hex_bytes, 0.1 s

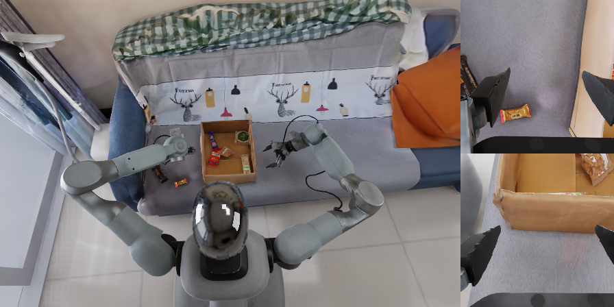R 165 1166 567, -70 71 -8, -12 0 99, 92. L -257 1141 593, -8 92 38, 98 1 17, 73. Camera 1313, -1 89 46, 100 1 0

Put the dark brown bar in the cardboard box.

79C8C08927F480080E0027FE6A57FD8738186E4332
